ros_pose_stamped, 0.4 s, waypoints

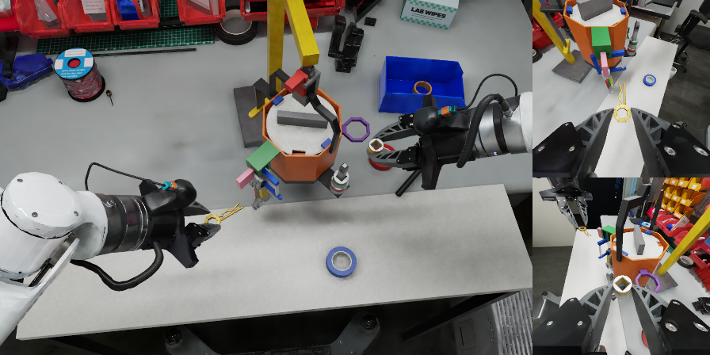R 448 -154 250, 23 75 -62, 97 -23 9, 22. L 362 119 203, 29 -57 -77, -88 -48 2, 24. Camera 94 51 899, 44 -4 -90, -8 -100 0
right_pose: {position: {x: 0.4483, y: -0.1541, z: 0.2501}, orientation: {x: -0.694, y: -0.574, z: -0.364, w: 0.237}}
right_gripper: {position: 0.0225}
left_pose: {position: {x: 0.3624, y: 0.1191, z: 0.2031}, orientation: {x: 0.810, y: -0.479, z: 0.288, w: 0.181}}
left_gripper: {position: 0.0245}

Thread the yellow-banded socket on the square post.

right_pose: {position: {x: 0.4352, y: -0.1241, z: 0.2585}, orientation: {x: -0.662, y: -0.613, z: -0.352, w: 0.250}}
right_gripper: {position: 0.0000}
left_pose: {position: {x: 0.3623, y: 0.1191, z: 0.2029}, orientation: {x: 0.810, y: -0.479, z: 0.288, w: 0.181}}
left_gripper: {position: 0.0000}
